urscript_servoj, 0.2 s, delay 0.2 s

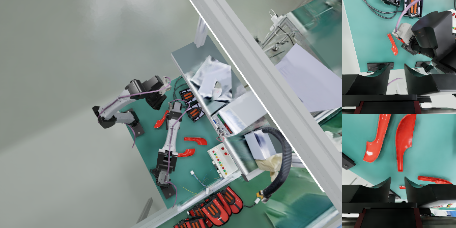R joints 51 116 94 -67 -7 -12, 215 53 77, -9 9 -99, 89 -45 -12, 41. L joints 2 67 84 -85 13 -13, 192 191 259, 37 -21 -90, 16 -94 29, 42. Camera 124 -100 1252, 11 20 -97, 88 -48 0
servoj([0.8852, 2.0207, 1.6377, -1.1664, -0.1239, -0.2144]) # right
rq_move(134) # right
servoj([0.0332, 1.1778, 1.4737, -1.4893, 0.2256, -0.2330]) # left
rq_move(132) # left

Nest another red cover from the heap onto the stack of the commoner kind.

servoj([0.8848, 2.0522, 1.5187, -1.0079, -0.1076, -0.2309]) # right
rq_move(131) # right
rq_move(131) # left
